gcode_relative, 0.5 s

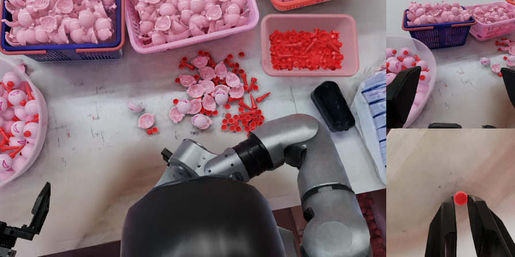R 121 40 28, -18 19 -97, 72 69 0, 11. L 155 279 189, 89 -36 -28, -37 -93 2, 82. Camera 114 10 725, 16 -2 -99, -15 -99 0

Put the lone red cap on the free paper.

T1 G91 G1 X-0.6 Y0.8 Z-6.7 A0.0 B0.0 C0.3 S24.8
